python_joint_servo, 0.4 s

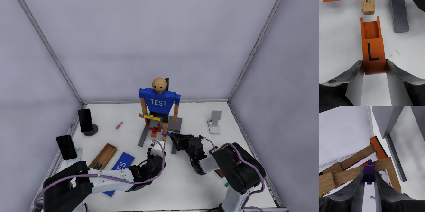R joints 23 104 29 58 1 103, 393 -104 98, 89 36 -28, -33 10 -94, 15. L joints -63 99 46 17 -37 -25, 272 -20 74, 84 -29 -46, -32 -95 3, 32. Camera -79 -18 836, 69 -1 -72, -2 -100 0
right.servo_j([0.407, 1.817, 0.506, 1.011, 0.019, 1.798])
right.gripper.move(0.015)
left.servo_j([-1.092, 1.722, 0.797, 0.297, -0.648, -0.444])
left.gripper.move(0.032)

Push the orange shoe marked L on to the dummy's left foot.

right.servo_j([0.423, 1.744, 0.497, 0.894, 0.020, 1.839])
right.gripper.move(0.000)
left.servo_j([-1.088, 1.721, 0.802, 0.296, -0.649, -0.440])
left.gripper.move(0.000)
